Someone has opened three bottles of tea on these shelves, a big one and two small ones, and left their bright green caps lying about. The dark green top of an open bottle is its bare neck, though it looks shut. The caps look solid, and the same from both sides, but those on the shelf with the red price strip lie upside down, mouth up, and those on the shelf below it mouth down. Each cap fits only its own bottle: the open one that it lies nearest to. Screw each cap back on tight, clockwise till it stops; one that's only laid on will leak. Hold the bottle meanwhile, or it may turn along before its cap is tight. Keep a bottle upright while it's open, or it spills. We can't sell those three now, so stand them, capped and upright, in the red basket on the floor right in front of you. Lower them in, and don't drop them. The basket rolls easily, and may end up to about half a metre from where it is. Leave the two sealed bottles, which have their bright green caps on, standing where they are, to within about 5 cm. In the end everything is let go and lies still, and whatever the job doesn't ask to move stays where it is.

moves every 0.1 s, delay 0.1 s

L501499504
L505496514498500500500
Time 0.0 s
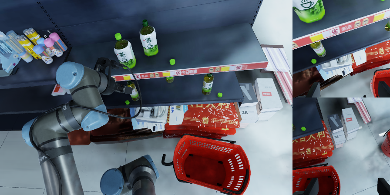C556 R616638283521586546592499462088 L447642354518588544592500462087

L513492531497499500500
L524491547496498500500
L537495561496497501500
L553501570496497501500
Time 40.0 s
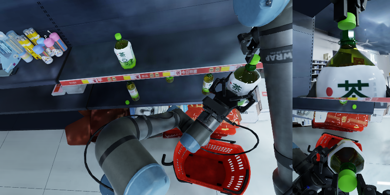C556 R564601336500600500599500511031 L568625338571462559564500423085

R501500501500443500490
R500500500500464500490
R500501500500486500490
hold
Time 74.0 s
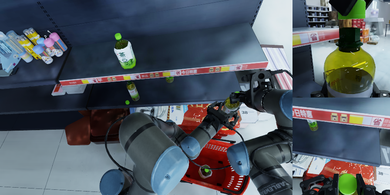C556 R568658341493577564599500512029 L573684343576512564564500423057

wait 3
R499502500
R498504500
R498505500
R498504500
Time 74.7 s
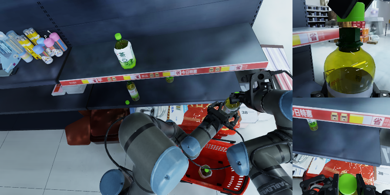C556 R568658341493577564599500512029 L573684343576512564564500423057

R499503500
R499504500
R499504500
R499504500
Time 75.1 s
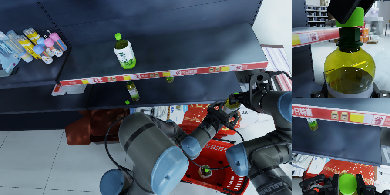C556 R568660341493577564599500512029 L573684343576513564564500423057

R499503500
R499503500
R499503500
R499504500
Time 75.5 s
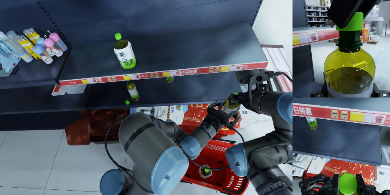C556 R568661341493577564599500512029 L573684343576513564564500423057

R499504500
R499503500
R499503500
R499502500
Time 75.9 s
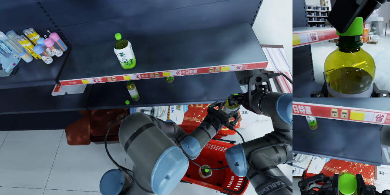C556 R568662341493577564599500512029 L573684343576513564564500423057

R499502500500499501528
R499501500500499501528
R500501500500499500528
R500500500500500500520
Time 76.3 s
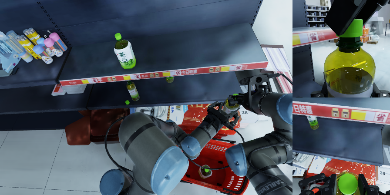C556 R568662341492577564599500512043 L573684343576513564564501423057

R500501499492500499508
R499502499484500498500
R500500499479500497500
R501500499479500497500
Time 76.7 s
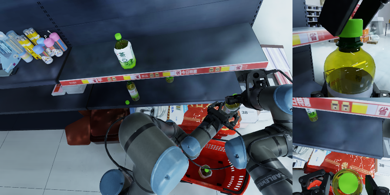C556 R568663341493584553599500512057 L573684343576513564564501423057

R501500499479500498500
R501501499479500498500
R500501499479500498500
R500500499479500497500
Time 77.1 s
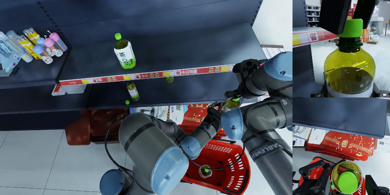C556 R568663340496596528599500512057 L573684343576513564564500423057

R500500499479500497500
R501500499479500497500
R501500500487500499500
R500500501495500500500
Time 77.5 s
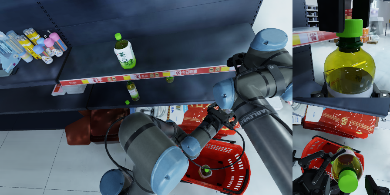C556 R568663339500600504599500512057 L573684343576513564564500423057

hold
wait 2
R500498499
R501497499
R501497499500500500460
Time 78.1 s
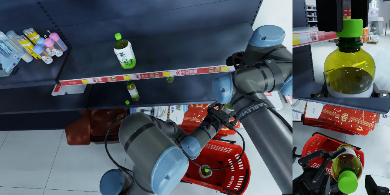C556 R568663340500600500599500512057 L573684343576513564564500423057

R500498500500500500460
R500499500500500500460
R500499500500500500460
R500499500500500500471
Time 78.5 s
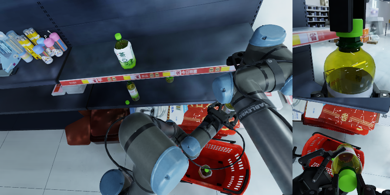C556 R568663339500600500599500512030 L573684343576513564564500423057

R500499500500500500471
R500499501500500500471
hold
hold
hold
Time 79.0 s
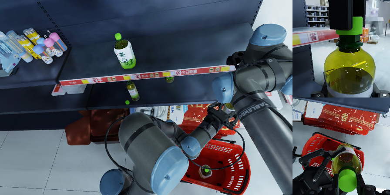C556 R568662339500600500599500512030 L573684343576513564564500423057

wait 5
R500501500
R500502500
R500503500
R500504500
R500504500
R500503499
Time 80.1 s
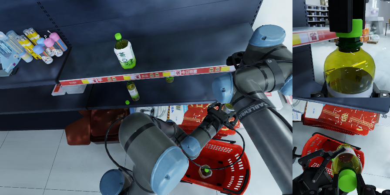C556 R568663340500600500599500512030 L573685343576513564564501423057

R500502499500523500490
R500502499499546500490 L500498499
R500502499499563500490
R500502498499563500490
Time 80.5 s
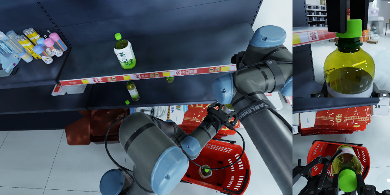C556 R568663340500600500597500476030 L573685343576513564564501423057

R500502499500563500490
R500502498500563500490
R500502498499563500490
R500501499499562500490
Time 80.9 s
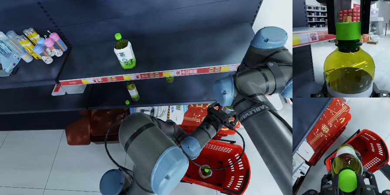C556 R568664340500600500549501413030 L573684343576512564564500423057

R500501499500539500490
R500501500500516500490 L500502501
L500502501
hold
